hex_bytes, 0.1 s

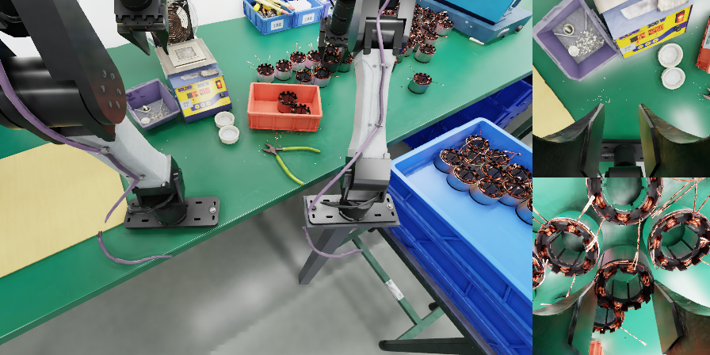R 225 490 784, 5 94 33, 99 -1 -13, 54. L -219 302 514, -3 88 47, 100 0 5, 34. Camera 544, 2 84 54, 100 -2 0

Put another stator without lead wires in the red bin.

7F77F27F38037F67F5D668008008008008008009A3
